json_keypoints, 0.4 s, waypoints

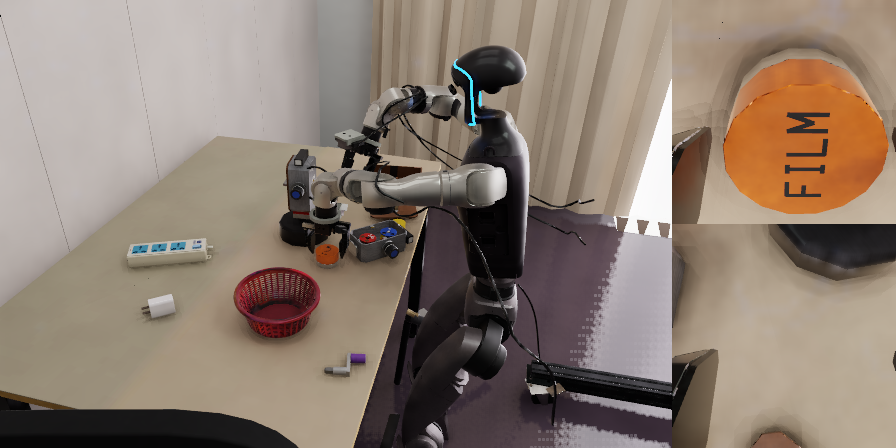R 336 -73 135, 23 43 -87, 86 -50 -2, 65. L 332 111 30, -1 0 -100, -100 -4 1, 69. Camera -97 1120 756, 32 -80 -51, -93 -37 0
{"right": {"points": [308.9, -124.2, 239.9, 299.3, -51.5, 135.8, 372.9, -94.2, 134.0]}, "left": {"points": [332.8, 110.6, 149.6, 287.5, 109.4, 30.0, 376.1, 112.7, 29.2]}}

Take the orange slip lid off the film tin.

{"right": {"points": [308.9, -124.0, 239.8, 298.9, -51.2, 135.7, 373.0, -94.1, 133.9]}, "left": {"points": [332.5, 110.3, 149.1, 307.9, 109.9, 29.3, 354.7, 111.2, 28.9]}}
